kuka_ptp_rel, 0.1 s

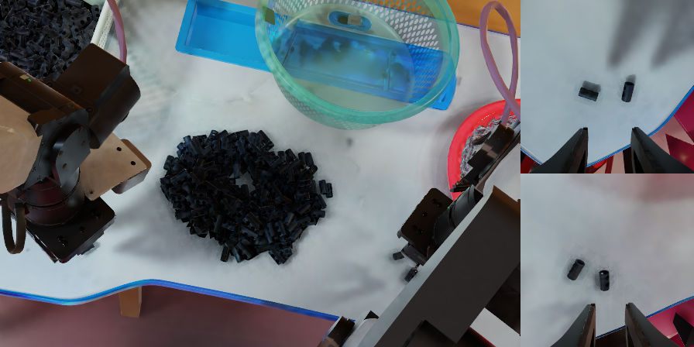R joints -53 75 35 -50 1 1, 104 -373 49, -2 -1 -100, -81 -59 2, 19. L joints -46 106 67 -51 -1 13, 225 -2 55, 2 0 -100, -86 -52 -1, 29. Camera -40 -31 759, 36 -24 -90, -26 -95 15

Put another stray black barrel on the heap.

R: PTP_REL {A1 0.12, A2 -0.04, A3 -0.01, A4 -0.06, A5 0.00, A6 0.11}
R: GRIP(18.8)
L: PTP_REL {A1 -0.07, A2 0.48, A3 0.18, A4 0.06, A5 0.02, A6 0.32}
L: GRIP(28.3)
